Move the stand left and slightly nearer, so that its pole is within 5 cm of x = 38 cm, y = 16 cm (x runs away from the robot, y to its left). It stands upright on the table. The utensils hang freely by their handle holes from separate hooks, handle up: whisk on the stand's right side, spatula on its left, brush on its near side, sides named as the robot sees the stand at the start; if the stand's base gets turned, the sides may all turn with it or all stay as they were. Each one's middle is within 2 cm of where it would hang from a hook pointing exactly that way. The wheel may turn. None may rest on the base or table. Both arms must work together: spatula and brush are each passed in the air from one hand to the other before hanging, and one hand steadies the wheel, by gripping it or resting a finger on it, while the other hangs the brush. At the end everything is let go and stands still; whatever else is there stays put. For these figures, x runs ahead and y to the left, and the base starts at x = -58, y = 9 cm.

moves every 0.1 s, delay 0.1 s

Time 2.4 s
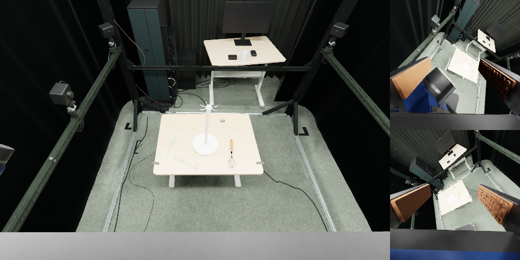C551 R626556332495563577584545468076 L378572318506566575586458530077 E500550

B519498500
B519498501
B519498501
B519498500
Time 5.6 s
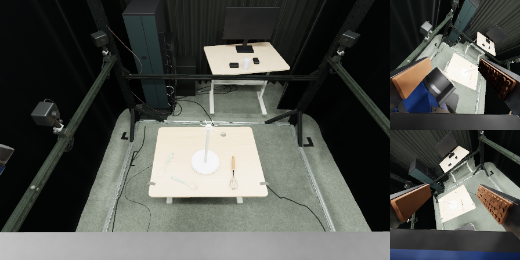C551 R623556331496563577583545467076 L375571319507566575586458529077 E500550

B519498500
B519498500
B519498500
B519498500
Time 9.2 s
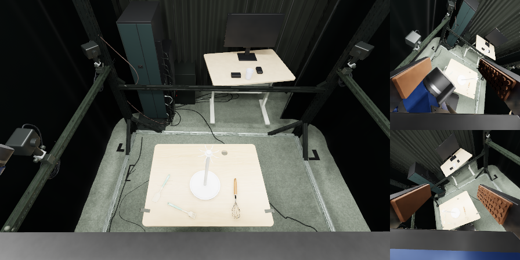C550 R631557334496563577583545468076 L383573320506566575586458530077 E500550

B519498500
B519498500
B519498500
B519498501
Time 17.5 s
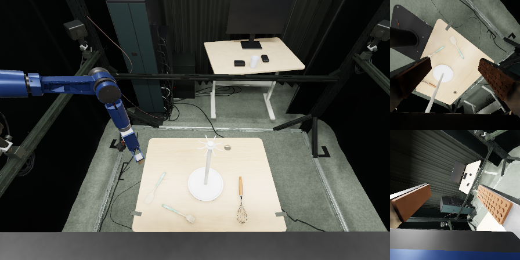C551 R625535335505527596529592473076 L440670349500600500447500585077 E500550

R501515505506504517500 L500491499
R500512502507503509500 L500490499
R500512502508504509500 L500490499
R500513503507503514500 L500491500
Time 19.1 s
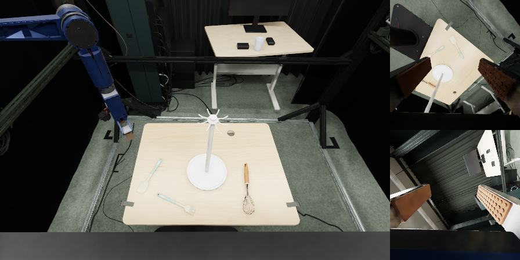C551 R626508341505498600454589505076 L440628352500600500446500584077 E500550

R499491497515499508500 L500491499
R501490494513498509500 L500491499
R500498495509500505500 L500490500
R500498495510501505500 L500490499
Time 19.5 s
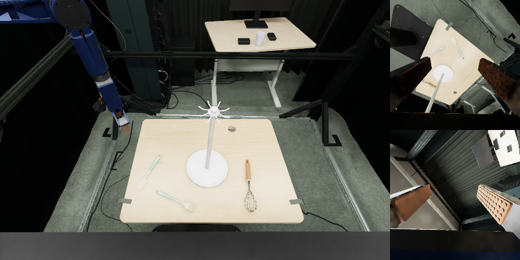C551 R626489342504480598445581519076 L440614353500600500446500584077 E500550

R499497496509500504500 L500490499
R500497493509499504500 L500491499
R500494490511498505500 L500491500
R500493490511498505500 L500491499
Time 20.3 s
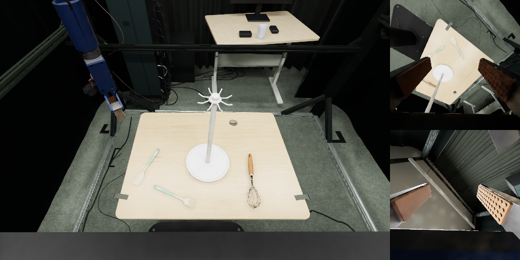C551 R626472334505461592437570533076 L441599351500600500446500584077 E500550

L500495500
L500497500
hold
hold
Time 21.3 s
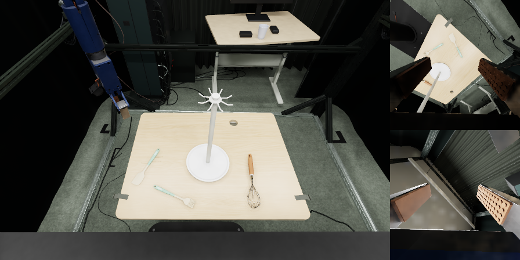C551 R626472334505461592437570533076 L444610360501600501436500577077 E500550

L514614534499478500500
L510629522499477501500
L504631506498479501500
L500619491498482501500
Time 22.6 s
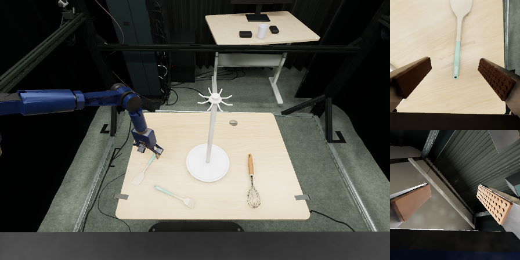C551 R626472334505461592435569532076 L448687367500600500408500539072 E500550

R501501500501496510500 L495506494500501500464
R500500500501496509500 L496508496500501500484
R500501500501495514500 L496512496
R499501500501496509500 L497509496
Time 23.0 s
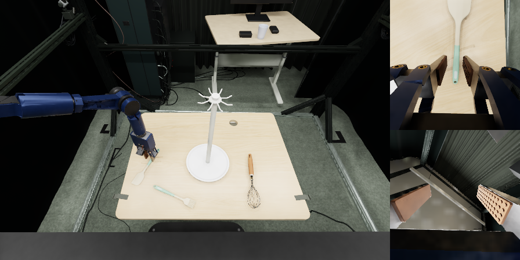C551 R626471334505461592419552527076 L446691364500600500409500540029 E500550

R500501500501496509500 L498510498
R501501500501495514500 L499513499
R500501500501496510500 L500510498
R500501500501496510500 L500507499
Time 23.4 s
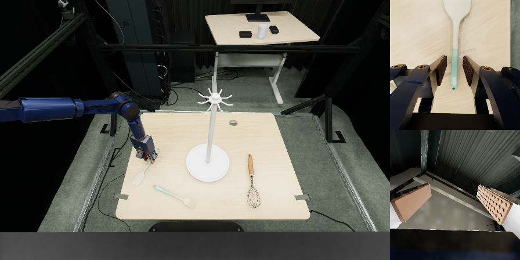C551 R626471334505461592411539522076 L445695364500600500409500540029 E500550

R500501500501494515500 L500507500
R499501500501493516500 L500507500
R500500500501493516500 L500505499
R500500500501493516500 L500502499500501500471
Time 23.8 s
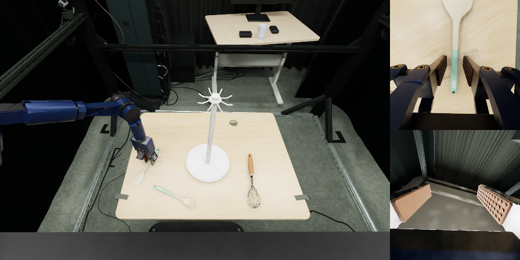C551 R626471334505461592403520514076 L445697364500600500409500540029 E500550

R499501500501493516500 L500501500500501500471
R500501500501494517500 L500497500500500500481
R500501500501494516500 L500493501500500500489
R499500500501493515500 L500488500500500500489
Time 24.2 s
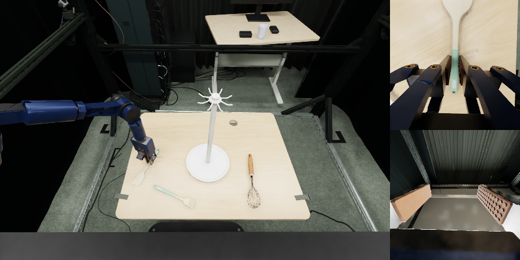C551 R626471334505461592400491502076 L445696364500600500409500542012 E500550

R500501500501493515500 L500486501500500500489
R500501500501496509500 L500491500
R500500500501497510500 L501491500500501497490
R500500500501495514500 L501488499500501494490
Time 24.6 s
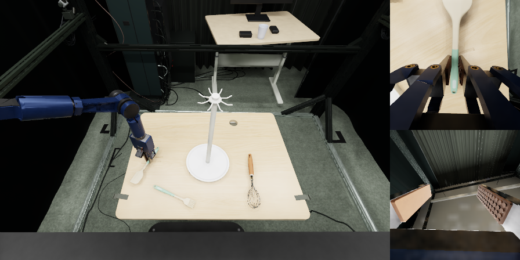C551 R626471334505461592404471493076 L445691363501600500409501542012 E500550

R500501500501496509500 L499491500500500496490
R500501500501496510500 L499491500500502492490
R500501500501494514500 L501488499500503486490
R499501500501496509500 L497492500500501491490
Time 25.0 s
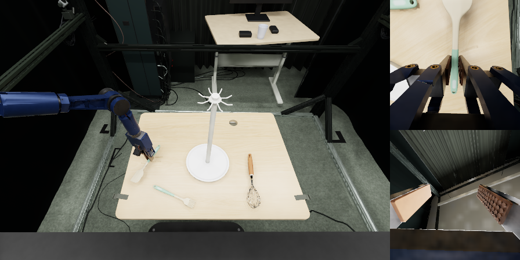C551 R626471334505461592411457487076 L447687363513599500411511545012 E500550

R500501500501496509500 L498492499500502491490
R500501500501495513500 L501488499500503487490
R500501500501497510500 L497492500500501491490
R499500500501496509500 L498492499500501491490
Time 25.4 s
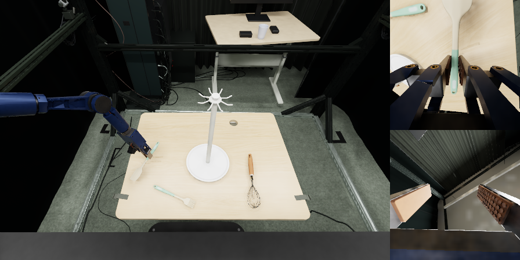C551 R626471334506461592421442480076 L445682364529596500416526547012 E500550

R500501500500495511500 L501490498500502489490
R501501499500496510500 L498492499500501490490
R499500499501498504500 L499493499500501491490
L499493499499502491490
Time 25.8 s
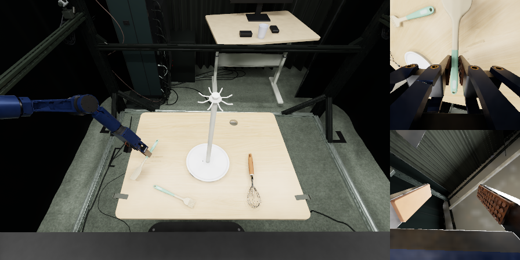C550 R625474333505461592430433475076 L447681363544590498423539551012 E500550

L500493499499502492490
L500494499500500493490
L500495499500501493490
L499495498500501494490
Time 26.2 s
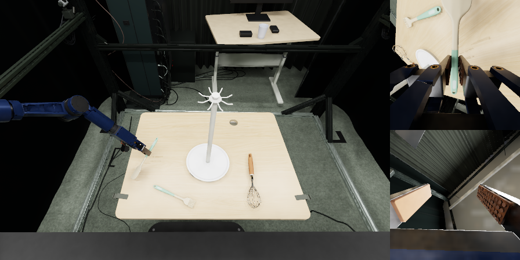C550 R625474333505461592430433476076 L448678362554584496430548553012 E500550

L500496499500501495490
L499496500500501495490
L500496499499501495490
L500497499499501496490
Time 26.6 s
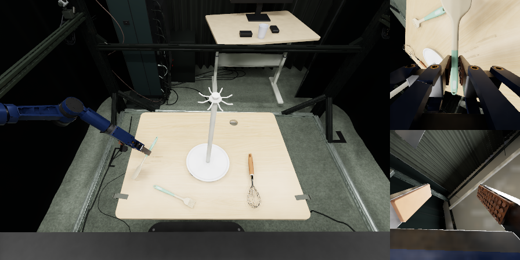C550 R625474333505461592430433476076 L448675362560579495435553554012 E500550

L500498500500500497490
L500498499500500497490
L500498499500501497490
L500499500500501497490
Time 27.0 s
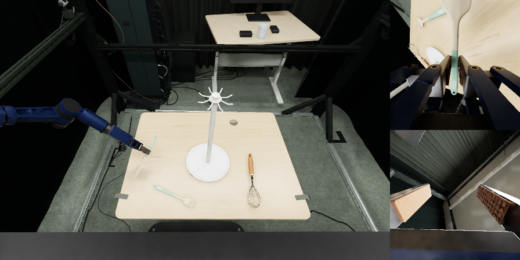C550 R625474333505461592430433476076 L448674362564577494438556555012 E500550

L500499500
L501498499500500498490
L501498500500500497490
L500498500500501497490
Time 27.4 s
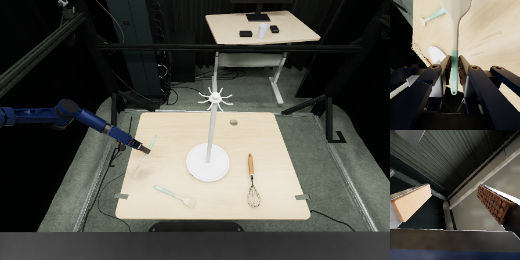C550 R625474333505461592430433476076 L448673362566575494440558555012 E500550

L500498499500501497490
L500499500
L500499500500500498490
L500498499500501497490
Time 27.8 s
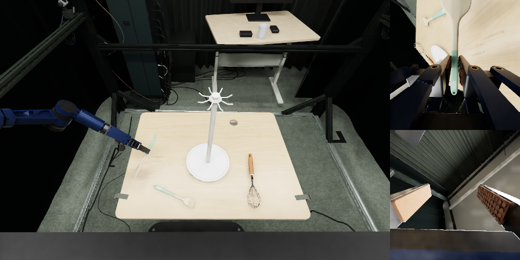C550 R625474333505461592430433476076 L448672362569572494443560556012 E500550

L500498499500501497490
hold
hold
hold
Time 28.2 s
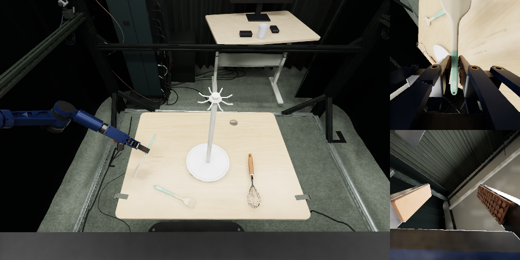C550 R625474333505461592430433476076 L447671362571570493445561556012 E500550

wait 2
L504501495499500498490
L515501481497501494490
L528500463495503489490
L539497448493504484490
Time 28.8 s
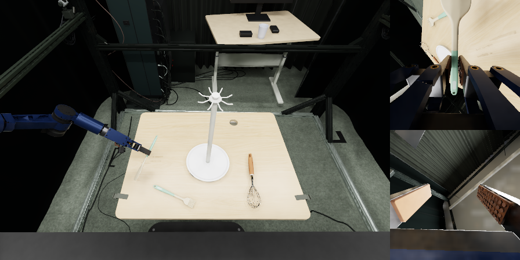C550 R625474333505461592430433476076 L453671354577563490452568555012 E500550

L544493441491502480490
L546487440490499478490
L544482443490497477490
L539478451491494477490
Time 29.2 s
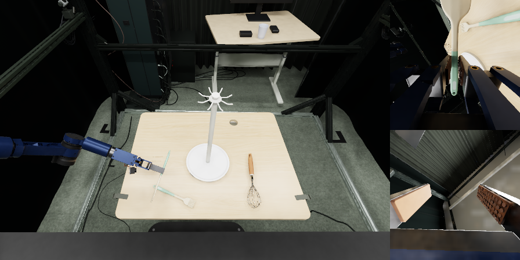C550 R625474333505461592430433476076 L472665330593534483477586546012 E500550

L532478461491491479490
L524480470492490482490
L517484479493490486490
L511489486494492490490
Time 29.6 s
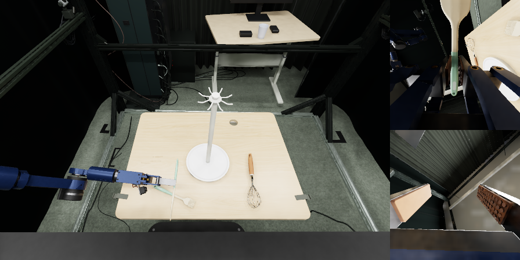C550 R625474333505461592430433476076 L483657317600506495496594534012 E500550

L506494492497495495490
L503499497
hold
hold
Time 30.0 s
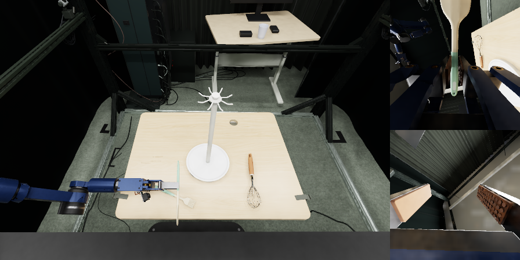C550 R625474333505461592430433476076 L485655315600501499499595532012 E500550

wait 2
R497503504498498501500
R487511513495494503500
R474522523490489504500
R464535532484485507500
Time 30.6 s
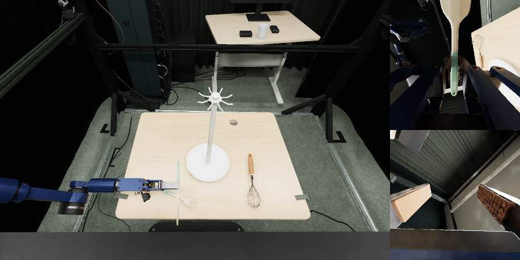C550 R621478337500466594434429475076 L485655315600501499499595532012 E500550

R455546535480482510500
R449558535475481512500
R447568530470482515500
R446574521467484517500
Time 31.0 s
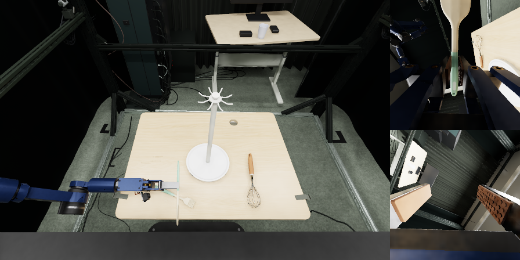C550 R599503353474501597458410490076 L485655315600501499499595532012 E500550

R447576512466486518500
R451575503465489519500
R457570495465492518500
R463560490468494516500
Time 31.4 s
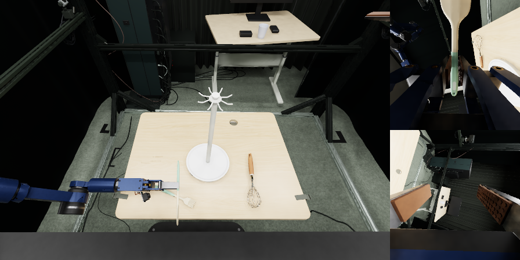C550 R577533355452537580484407533076 L485655315600501499499595532012 E500550

R471548488473497513500
R479535489480499509500
R487520493488499505500
R496508498495500502500
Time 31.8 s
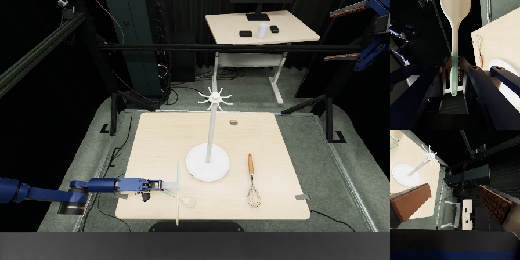C550 R568548351443551565496420560076 L485655315600501499499595532012 E500550

R499502500
R500501500
hold
hold
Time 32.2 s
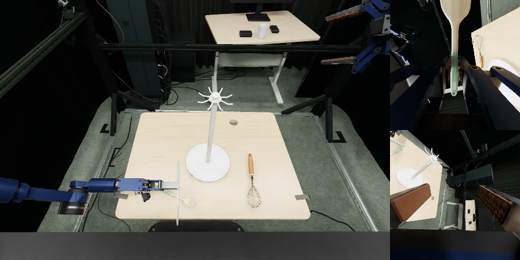C550 R568549350443552564496421561076 L485655315600501499499595532012 E500550

R499503500499499500500
R496510499496498500500
R493520498490497500500
R489530496485496501500
R485537494481495501500
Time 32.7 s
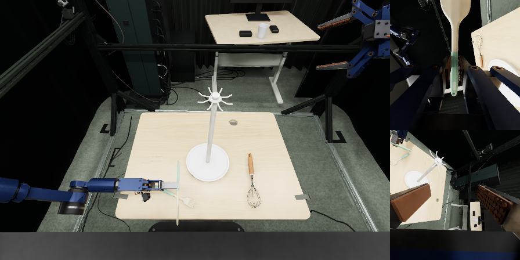C550 R565556350440559554495430571076 L485655315600501499499595532012 E500550

R482543491477494502500
R477547488473493504500
R472549485470494505500
R468551482468495507500
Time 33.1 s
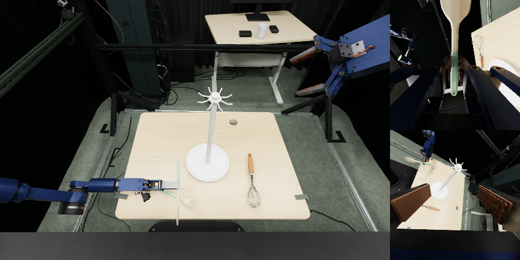C550 R555574345432570523491461592076 L485655315600501499499595532012 E500550

R464551480466496509500
R460550480464498510500
R457550480464500512500
R454550482464503513500
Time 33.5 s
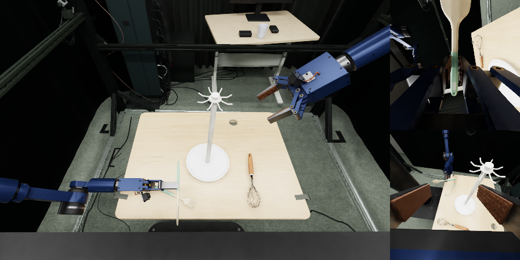C550 R538594337421559486490509599076 L485655315600501499499595532012 E500550

R453550484463506513500
R453550485464508513500
R454551487466510513500
R456552489468512512500
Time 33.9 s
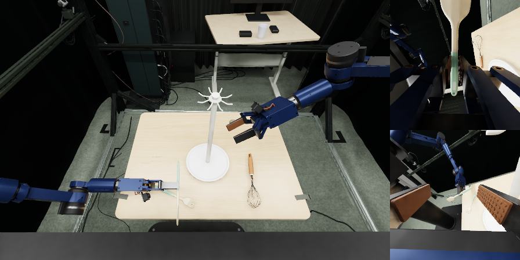C550 R518614332409530473494556582076 L485655315600501499499595532012 E500550

R459552490469513510500
R464551490471514509500
R469550491475514508500
R474547491478513506500
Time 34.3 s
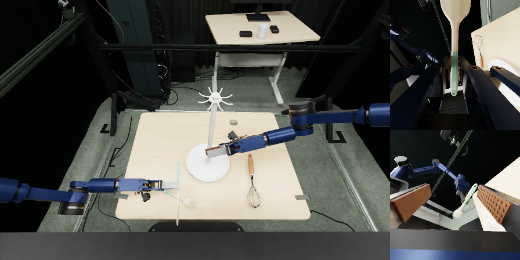C550 R503635330401507485498585553076 L485655315600501499499595532012 E500550

R479541490481511504500
R484533491485510503500
R489524493490507502500
R494515495494504501500
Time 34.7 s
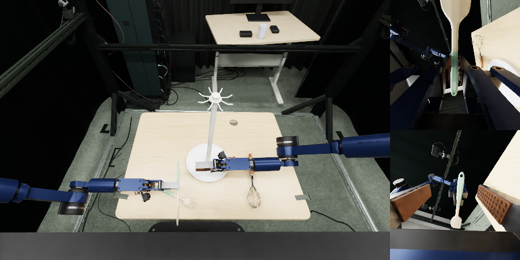C550 R497648327400500498500594535076 L485655315600501499499595532012 E500550

R497506498
R499502499
hold
hold
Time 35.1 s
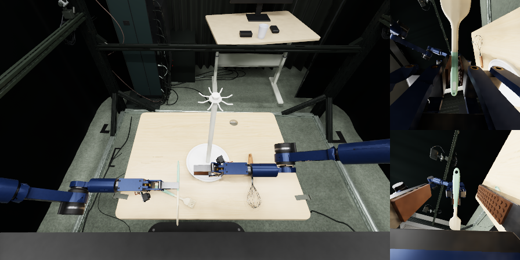C550 R495650327400500500500595532076 L485655315600501499499595532012 E500550

hold
R487502501
R462503501
R455502498
R476500496
R495500498
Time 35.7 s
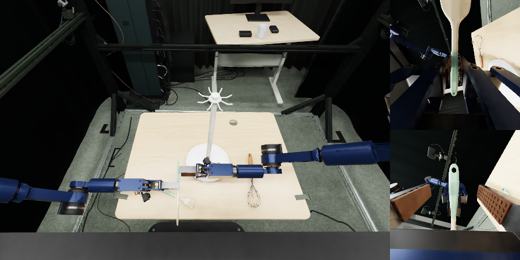C550 R482651326400500500500595531076 L485655315600501499499595532012 E500550

hold
hold
hold
R500500500500501501460
R500500500500501501460
